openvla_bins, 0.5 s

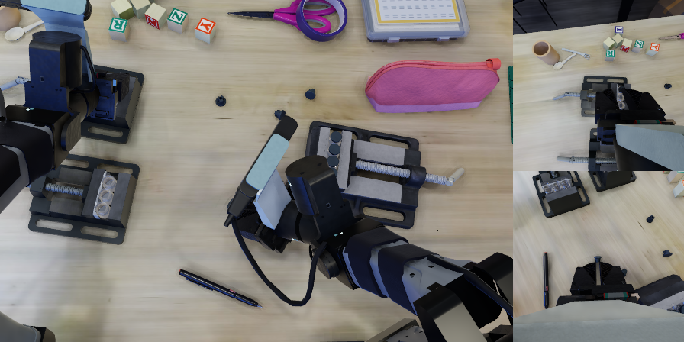R -28 60 877, -66 -10 74, 48 -82 32, 10. L -250 -156 868, 3 -43 90, 99 15 3, 31. Camera 859, 7 -33 -94

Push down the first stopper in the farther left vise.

128 128 128 128 128 128 0 127 137 135 117 127 129 84
